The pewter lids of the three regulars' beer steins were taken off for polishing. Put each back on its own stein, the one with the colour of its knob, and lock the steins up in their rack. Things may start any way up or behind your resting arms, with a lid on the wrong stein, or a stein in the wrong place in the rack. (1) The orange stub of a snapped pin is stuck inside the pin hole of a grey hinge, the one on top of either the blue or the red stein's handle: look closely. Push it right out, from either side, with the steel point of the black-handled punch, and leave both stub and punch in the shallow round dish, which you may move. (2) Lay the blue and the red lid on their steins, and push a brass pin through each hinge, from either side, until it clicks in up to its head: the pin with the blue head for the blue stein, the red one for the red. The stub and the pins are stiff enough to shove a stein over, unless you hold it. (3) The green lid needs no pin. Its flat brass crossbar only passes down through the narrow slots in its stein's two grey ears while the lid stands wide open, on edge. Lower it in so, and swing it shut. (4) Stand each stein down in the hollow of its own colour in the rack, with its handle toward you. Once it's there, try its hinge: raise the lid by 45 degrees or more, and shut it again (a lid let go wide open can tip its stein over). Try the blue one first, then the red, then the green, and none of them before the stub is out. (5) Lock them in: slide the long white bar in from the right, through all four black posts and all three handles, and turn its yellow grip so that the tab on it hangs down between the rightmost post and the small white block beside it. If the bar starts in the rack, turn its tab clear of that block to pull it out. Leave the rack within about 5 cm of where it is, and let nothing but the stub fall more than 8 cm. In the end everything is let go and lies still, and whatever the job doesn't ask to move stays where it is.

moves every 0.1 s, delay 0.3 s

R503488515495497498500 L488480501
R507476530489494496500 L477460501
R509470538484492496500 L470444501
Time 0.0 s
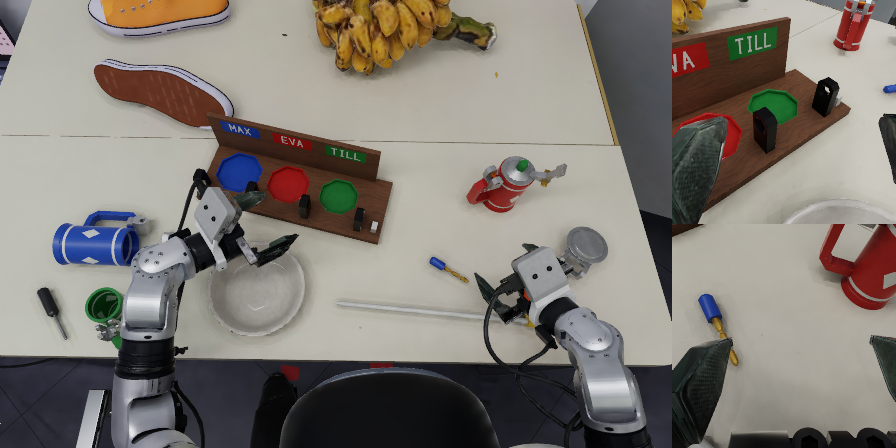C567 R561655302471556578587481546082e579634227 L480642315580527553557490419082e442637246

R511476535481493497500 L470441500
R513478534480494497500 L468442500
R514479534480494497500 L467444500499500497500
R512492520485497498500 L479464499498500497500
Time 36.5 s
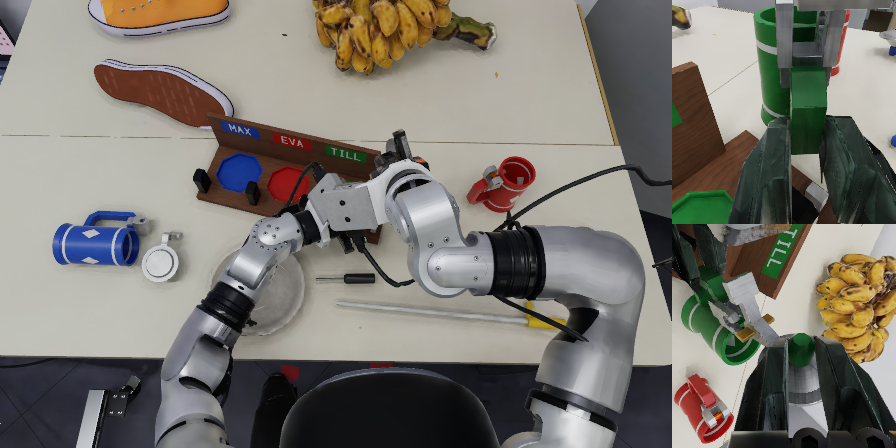C567 R515621324488568572469428562015e559595278 L517649323588521543544498410014e456636261

R501503500
R501503500
R501502500
hold
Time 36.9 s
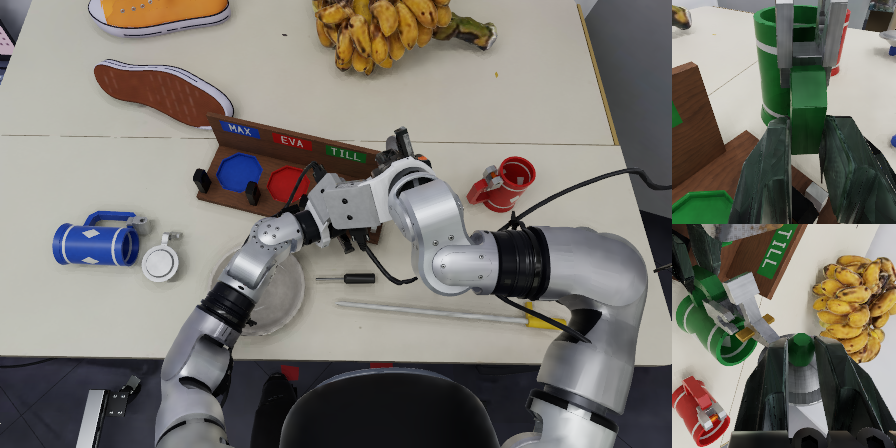C567 R515621324487567573469428562015e559596278 L517649323588521543544498410014e456636261

hold
hold
hold
hold
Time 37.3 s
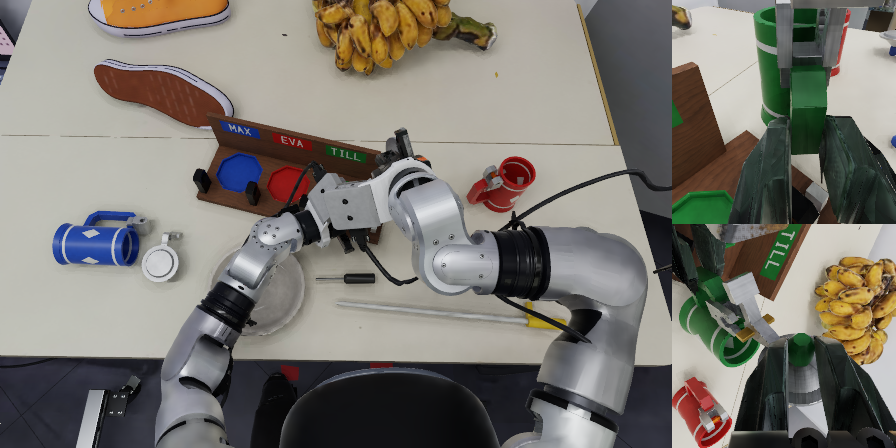C567 R515622324487568572470428563015e560596278 L517648323588521543544498410014e456636261

R500502500
R501503501
R500506501
R500507500
R499506500
R498506499
R498507499
R498507499
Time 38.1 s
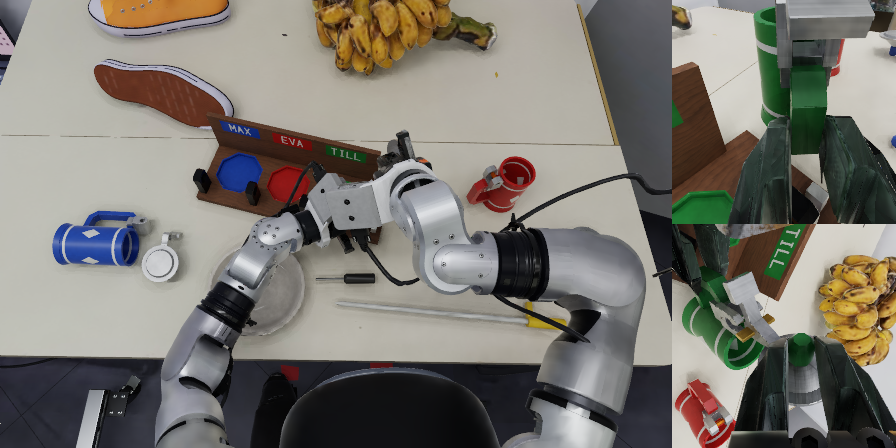C567 R516624324487569572471428563015e560598278 L517649323588521543544498410014e456636261

R499508499
R499509499
R499507500
R499504500
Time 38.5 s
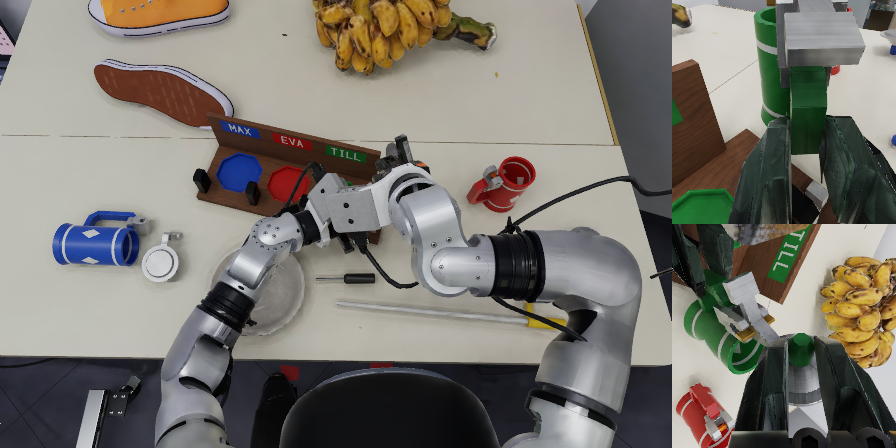C567 R515626324487568572470428563015e560599278 L517649323588521543545498410014e456636261

hold
R498501499
R498501499
R498501499
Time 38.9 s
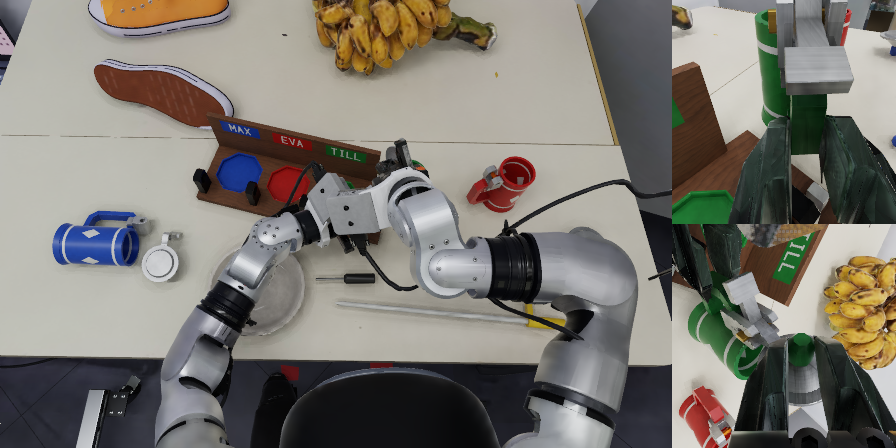C567 R515628324487568572471428563015e560600278 L517648323588521543545498410014e456636261

hold
hold
hold
R502500500497500507490
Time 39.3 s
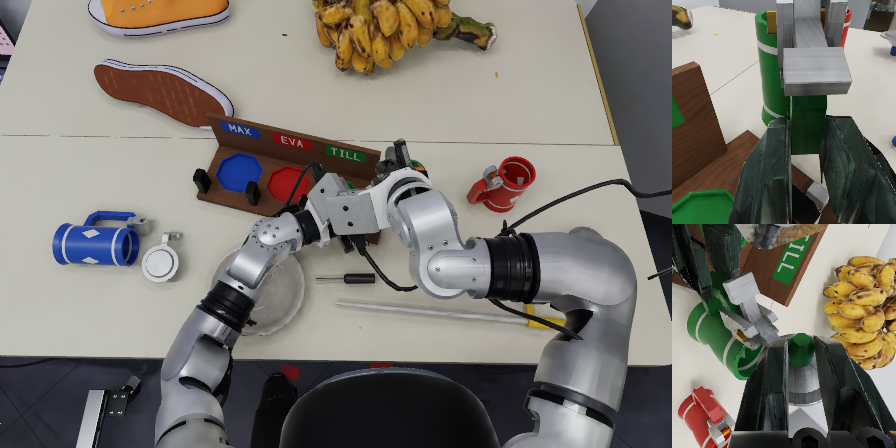C567 R515628324487568572470428563015e560600278 L517649323588521543545498411014e456636261

R504500501493500513490
R506499501491500518490
R506498502490500519490
R506499503489500520490
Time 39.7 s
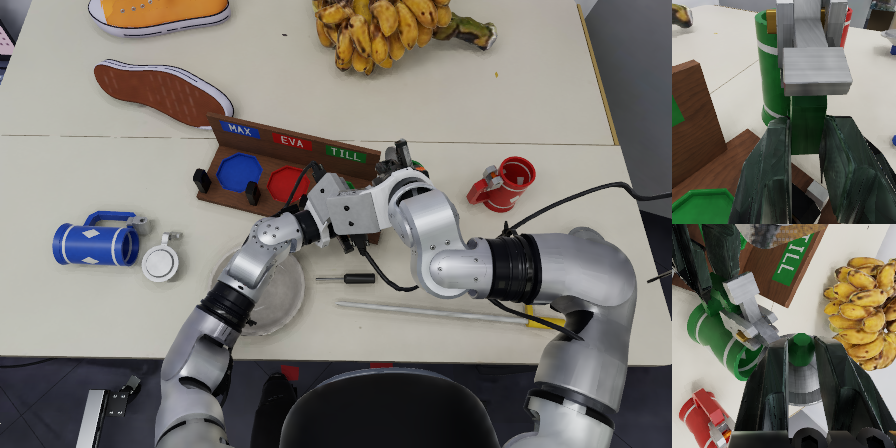C567 R515628325484568571473428563015e561601278 L517649323588522543545498411014e456636261

R506499503489500520490
R506499503489499520490
R505499503490499520490
R505500502490499520490
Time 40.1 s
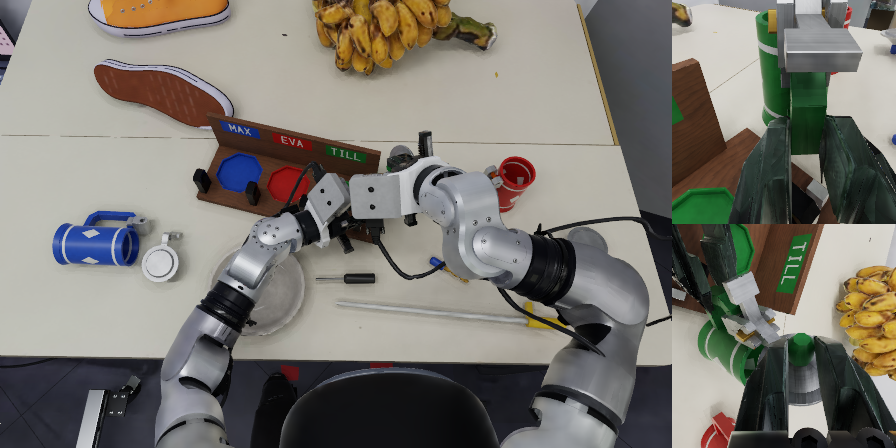C567 R518628326467571562491432573015e567607274 L517649323588522543545497411014e456636261

R506499502490500520490
R506500502490499520490
R506501502490499520490
R505502502490499520490
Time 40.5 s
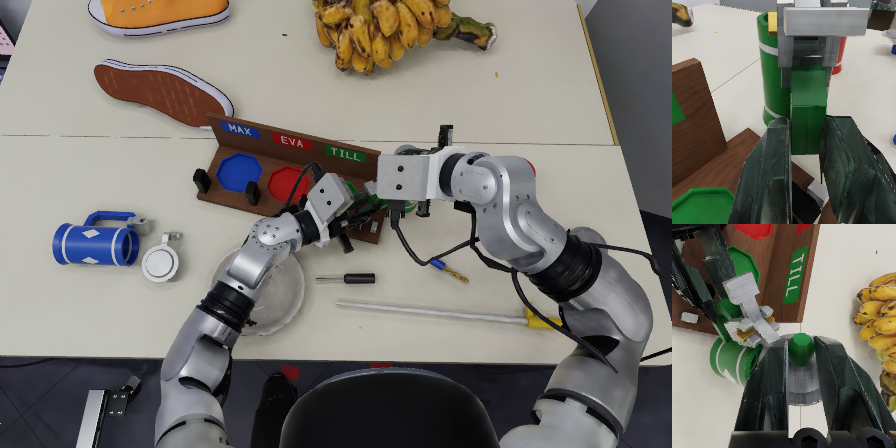C567 R520628327451569553505442581015e570611272 L517649323587522543545498411014e456636261

R505502502489500520490
R505502502490500521490
R505502502490500521490
R504503502490500521490
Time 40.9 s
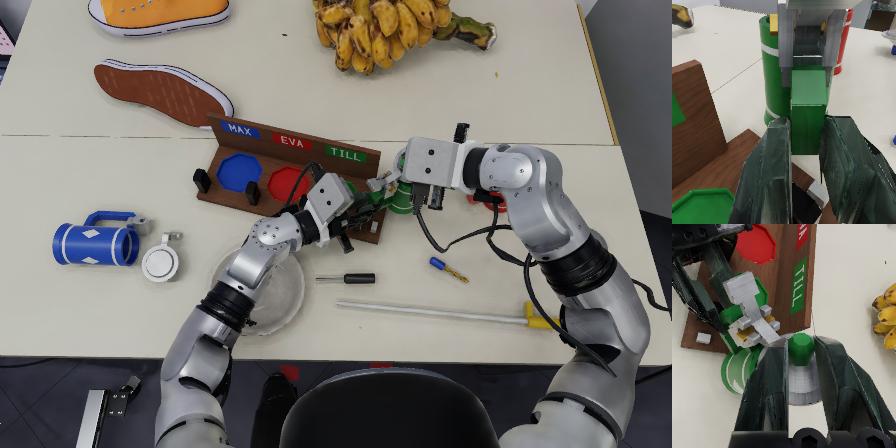C567 R522629328436563544516455588015e571615270 L517649323587521544545498411014e456636261

R504503502490500520490
R504504501490500520490
R504504501490500520490
R503505501490500520490
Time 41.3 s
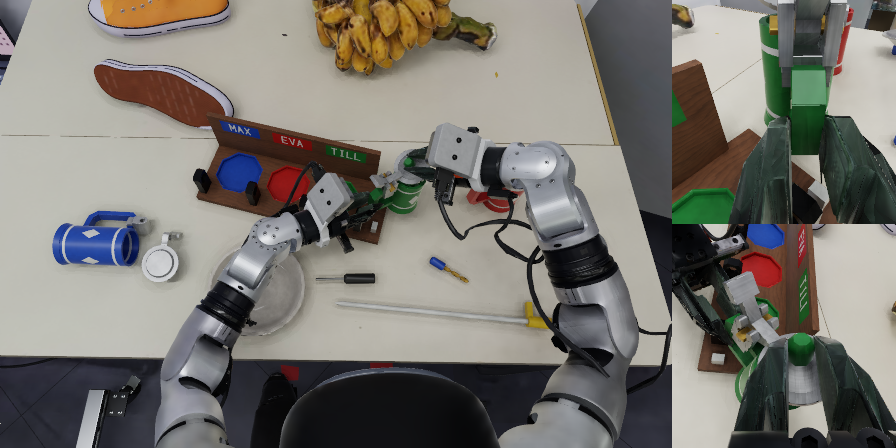C567 R524631329423552537525472593015e570619269 L517649324587521544545498411014e456636261

R503505501491500521490
R502503501494500514490
R501500500498500507490
R500498500500500502526
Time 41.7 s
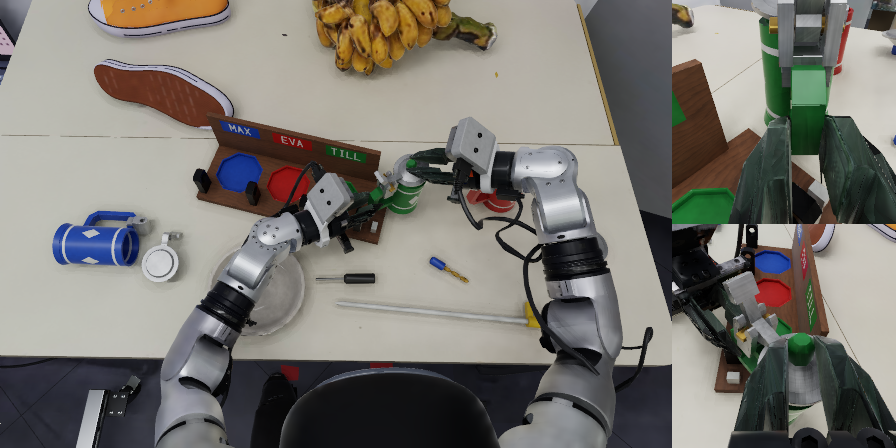C567 R525633330413538531530490595015e568621270 L517649323587522544545498411014e456636261

R500498500500500501526
R500498500500499501519 L499502501
R499497499 L496505503
R498496499 L496505502
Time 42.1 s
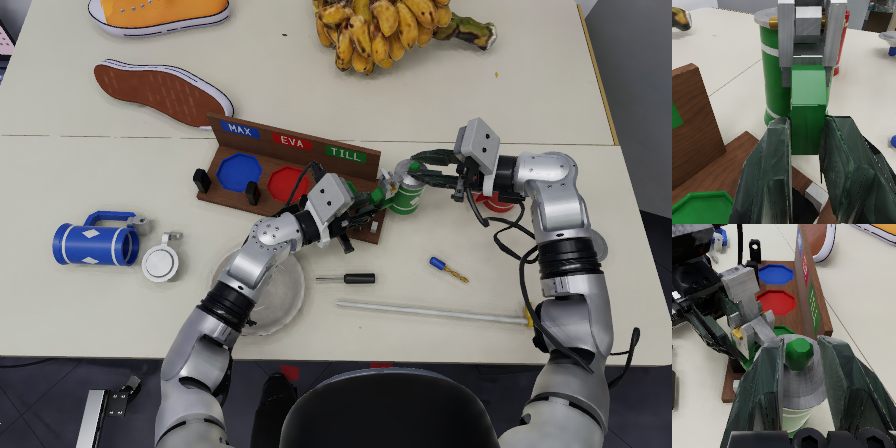C567 R526634330411534531531495595037e567622270 L518647323589520542543499410014e456636261

R498495499 L497505502
R498496500 L498503501
R504495498 L498503501
R510495496 L499502500
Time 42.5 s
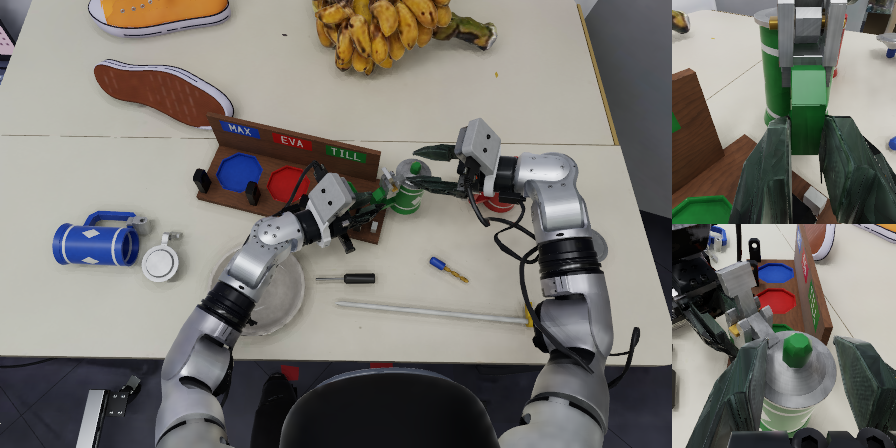C567 R526634330411534530531495595039e568622270 L518648323588520543544498410014e456636261

R511495496
R510497496
R509498497
R510498497
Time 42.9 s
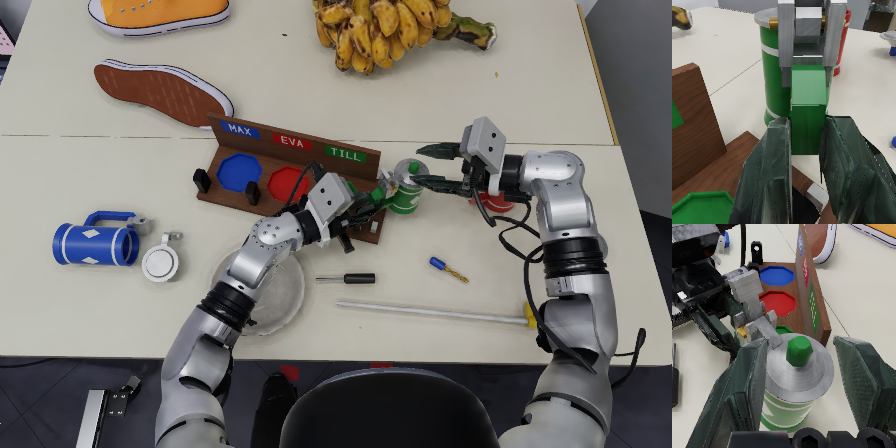C567 R528632329411534530530494595039e568621270 L517649323588521543544498410014e456636261

R509498497
R510499497
R507500497
R505500499
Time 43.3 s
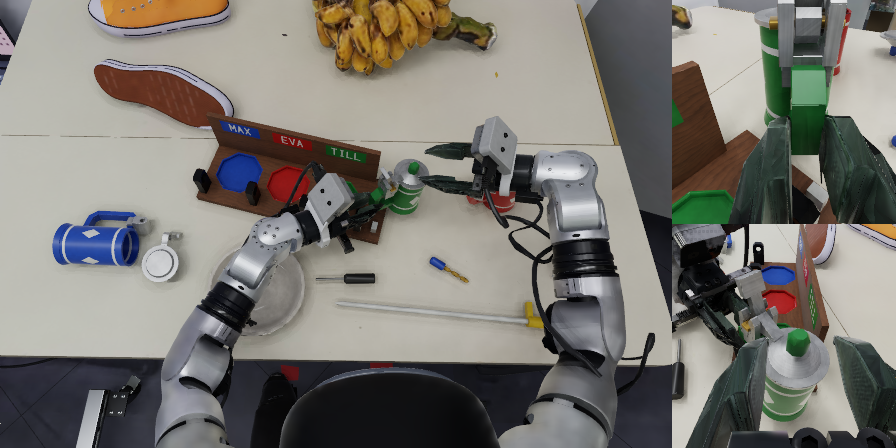C567 R530631328411533530529494595039e570621269 L517649323588521543544498410014e456636261

R503501499
R502501500
R503501500
R503501500
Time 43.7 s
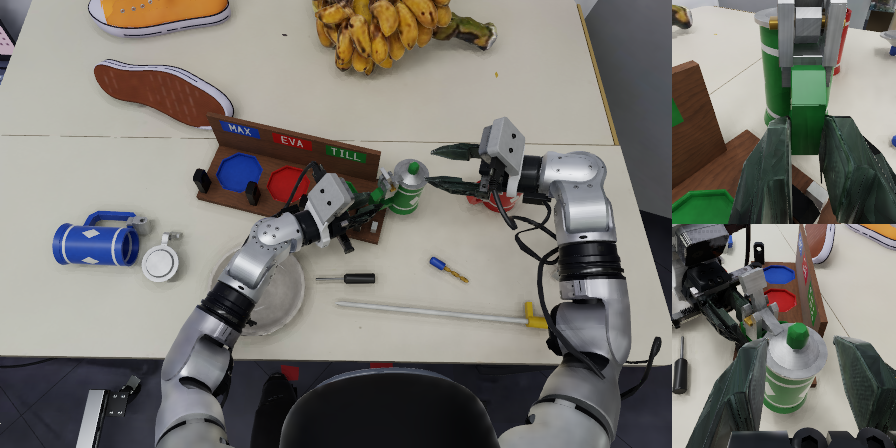C567 R531631328410533529529494595039e571620268 L517649323588521543544498410014e456636261

R502502500
R501501500
hold
hold
hold
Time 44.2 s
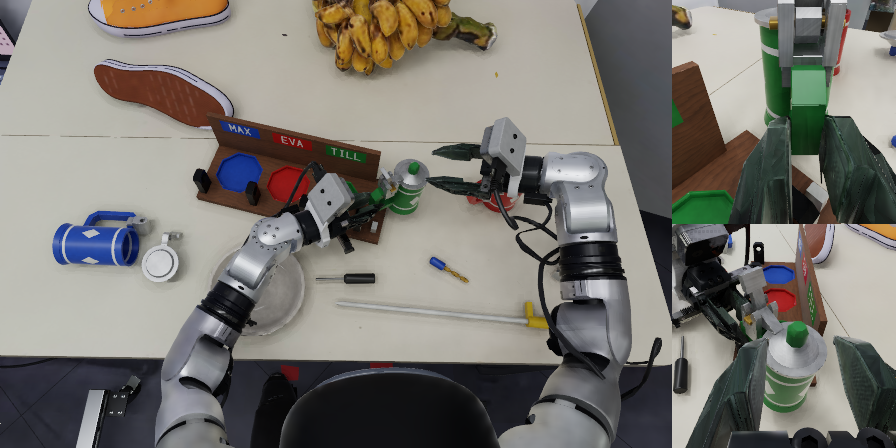C567 R532631328411533530530495595039e572622266 L517649323588521543544498410014e455636261

R505511493501506500493 L488490498497497498490
R510521487502512499493 L477481496495495497490
R508519484504513499500 L475475495493494495490
R510512487506515500500 L480477496495490493490
R517514488506519501500 L480483499497484493490
R524513490505522502500 L480488501499480494490
R527509493505522502500 L482488503501479495490
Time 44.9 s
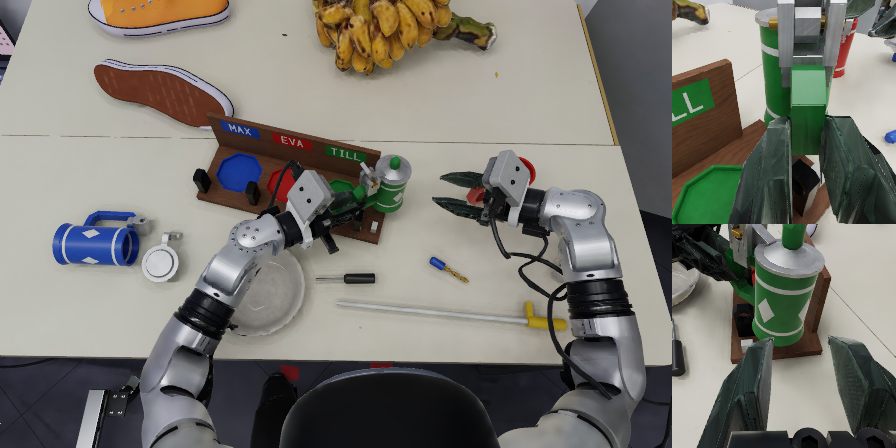C567 R537641322417535544545495589033e577628256 L509643322584521549552492415014e450636257

R527506496504522503500 L484492503503479497490
R526507498503523503500 L485496502503479497490
R524507501501523503500 L488502500505480499490
R522508503500523503500 L489505500507479500490
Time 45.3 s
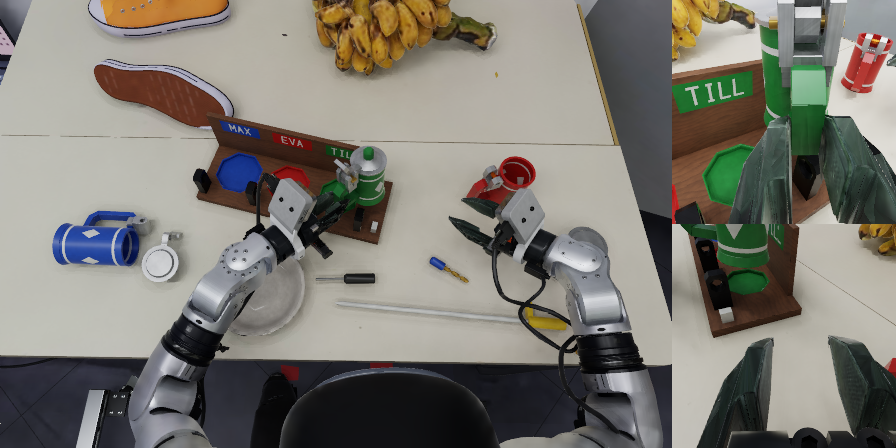C567 R547648319432533566568494573033e580633243 L502641322570518569571488431014e448639250

R517508506498523502500 L492508500509479502490
R514508508497523502500 L496512497510481503490
R511508509495522501500 L497516497511482504490
R509509508495520501500 L498518497510484504490
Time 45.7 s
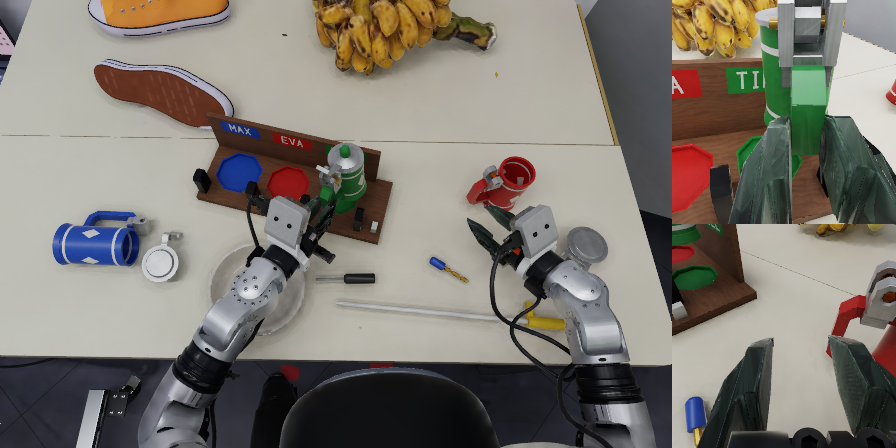C567 R555652320453531582586497551033e578636237 L498644322550513586587490451014e451644244

R506506506496515500500 L500517497507488504490
R503504503498508500500 L502514498505494503490
R500502500 L504513499503498501490
R498501499 L504513499
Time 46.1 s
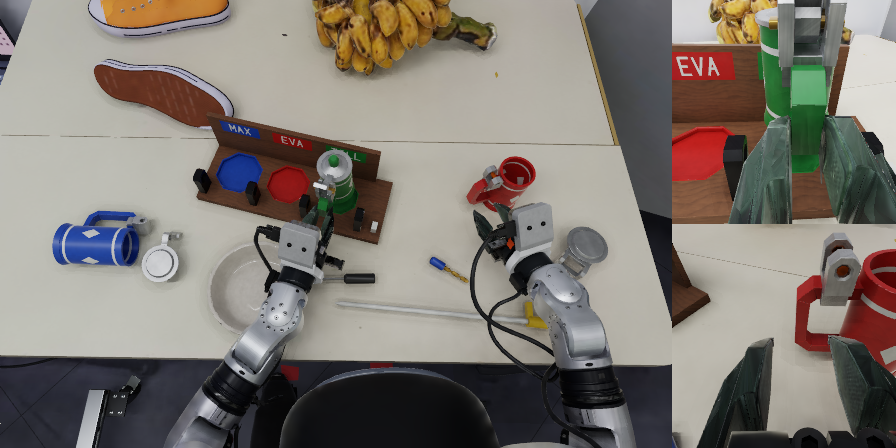C567 R559654324474536590596500528033e576639237 L496650321530506595595498470014e456648239

R498501499 L505512498501500501490
R497501499 L505511498
R498501499 L506511498501501501490
R498501499 L506511498
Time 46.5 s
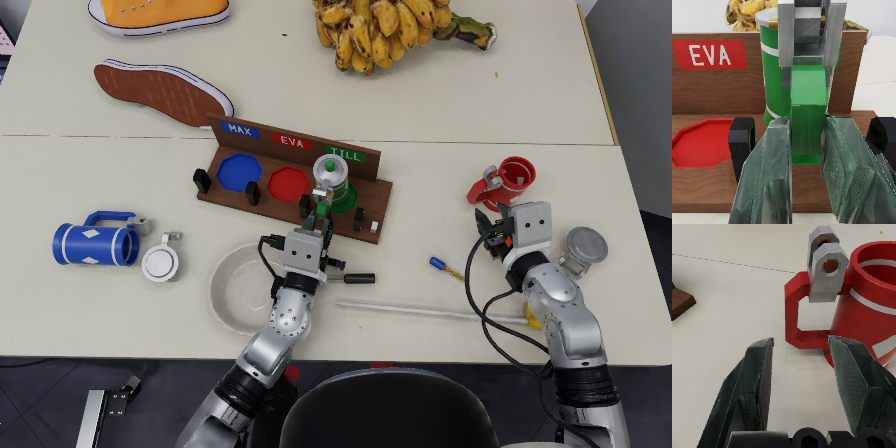C567 R559654324476536590597500526033e575640237 L495653322526503596597500474014e459649238

L507509497
L506507497
L506505497
L506505497
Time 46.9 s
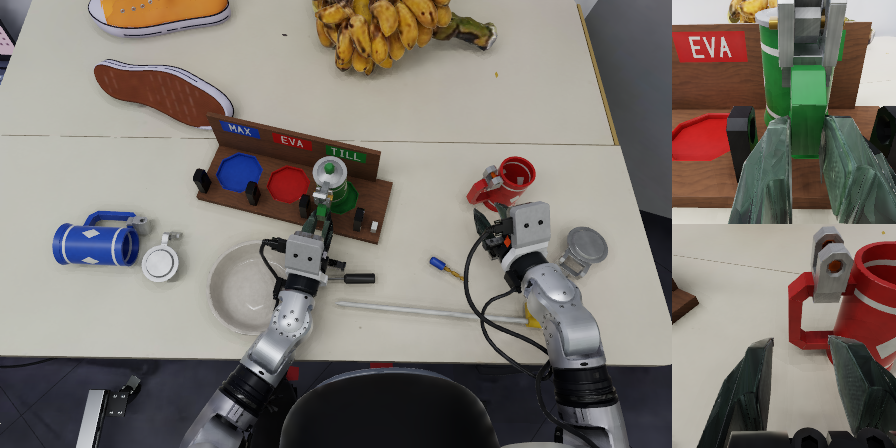C567 R559654324475536590597501526033e575640237 L495655323525501597597500475014e460650238

L506505497
L506504496
L505504497
L503503498
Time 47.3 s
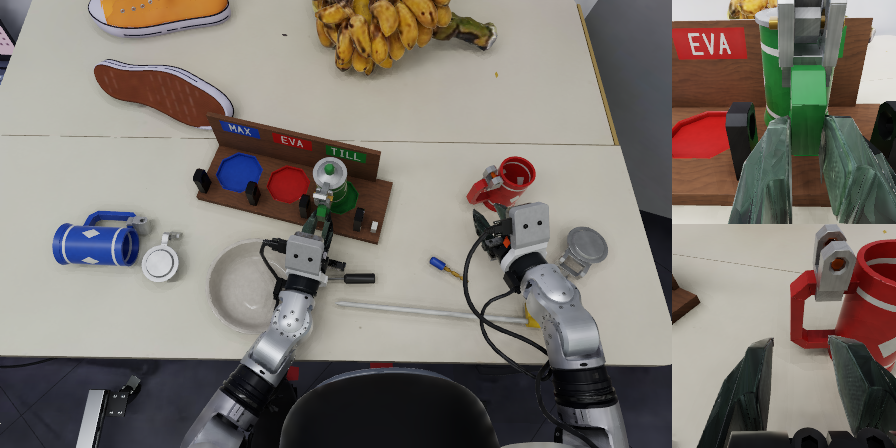C567 R558655324475536590597501526033e575640237 L495656323526501597597500474014e460650238

L502502498
L501502499
hold
hold
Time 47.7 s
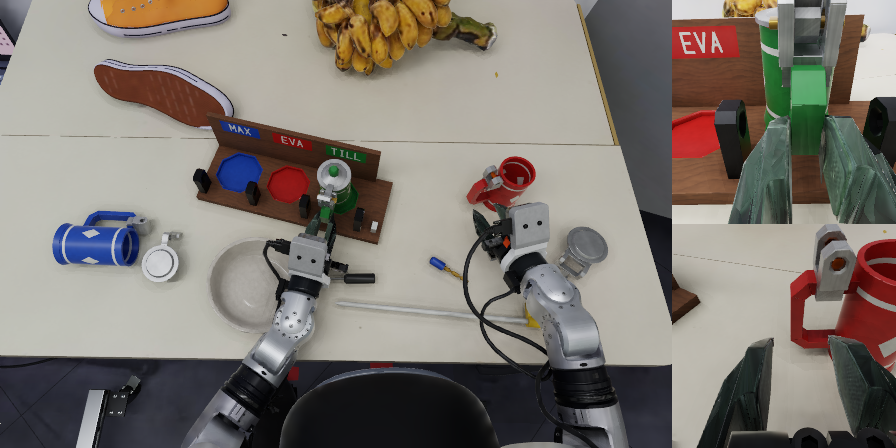C567 R558655324475536590597501526033e575640237 L496656322527502596596501473014e460650238

hold
R498503509 L502504501501500499490
R496506516 L504507503502500498490
R498506515 L503507503
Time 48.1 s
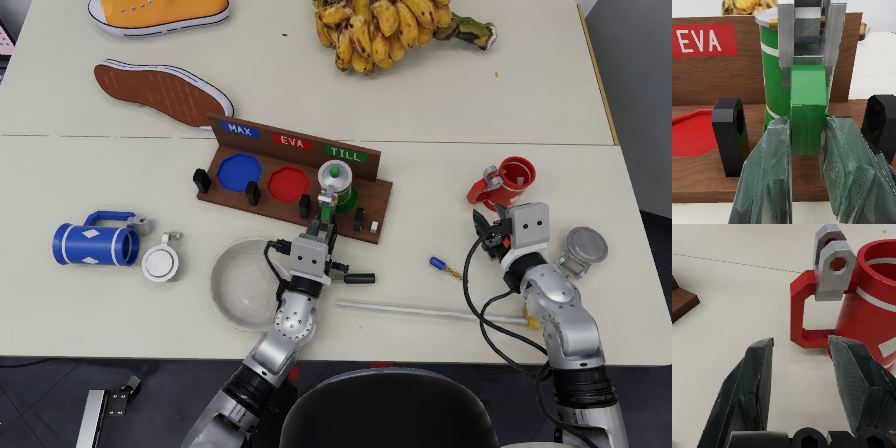C567 R558655324475536590597501526033e575640237 L497656322527502596596501473014e461650238

R499507512 L500504502
R498506512 L501500502
R498505512 L501502502
R498505510 L501501501500500500490
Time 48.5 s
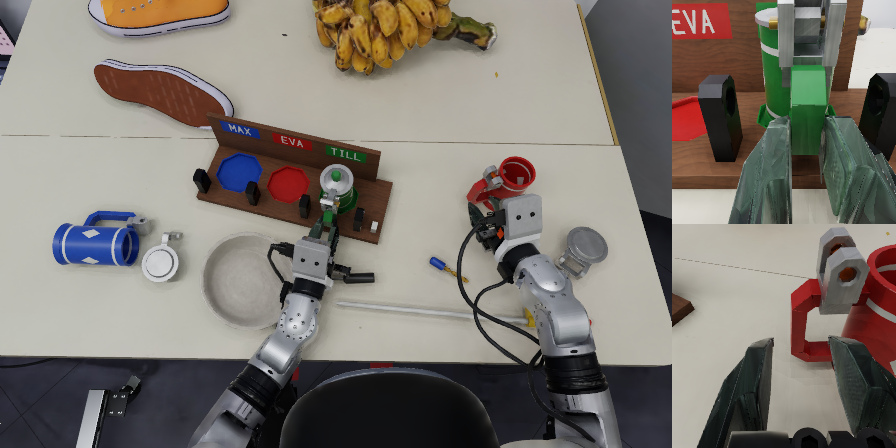C567 R557656328476536590597501526033e573640241 L497660322527502596596500473014e462650239

R498503509 L500502500
R498502509 L500502500
R498502508 L500502500498500500490
R499501505 L500501499494500501490
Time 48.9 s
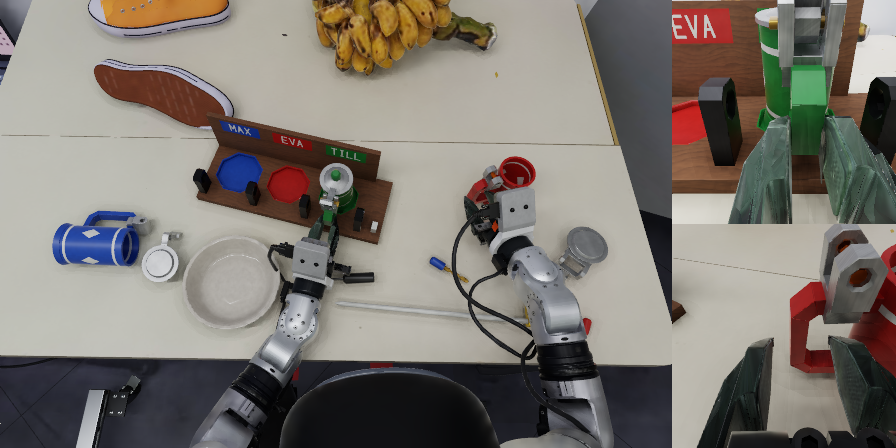C567 R556658332476536590597501525033e572641244 L498660323527500596596500473014e463650239

R499500503 L499501499491500502490
R499498502501499500467 L499500500490500502490
R499498502501499500467 L500500501490499502490
R499498502501499500482 L500501502493499502490
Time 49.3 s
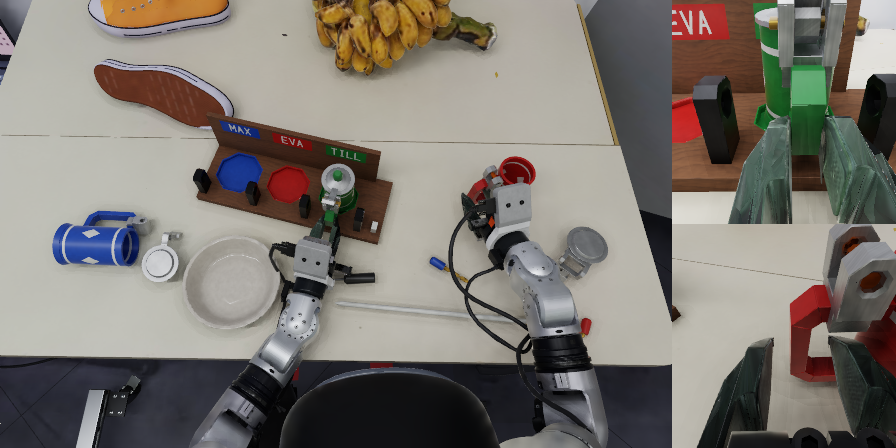C567 R556659333476537590597501525033e571641246 L498660322527505596596500473014e462650239

R500499502500499500492 L500501503496500501490
R500499502500499500492 L499501502499500500521
R500499501500500500492 L499502502499500500521
L498501502500500499516
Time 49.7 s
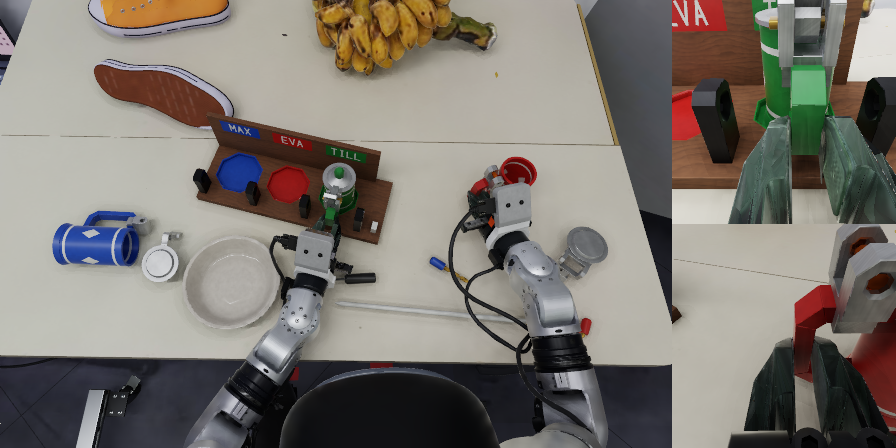C567 R556659333476536590597501526009e571641246 L498659323526513596596500473014e461650239

L499499501
L499498502
L498499501
L499499501
